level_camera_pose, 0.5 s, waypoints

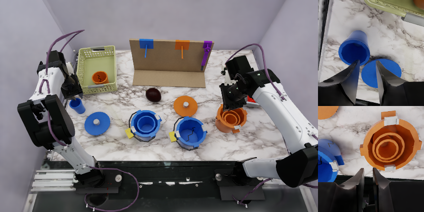R 285 660 366, 0 95 32, 99 -4 12, 15. L -393 733 466, -14 94 31, 92 0 40, 29. Camera 852, 0 87 49, 100 0 0
R571665341500595532599496512015 L402683366486594531592500540029

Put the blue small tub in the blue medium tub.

R571665341500595532599496512014 L402693366486594531592500540028
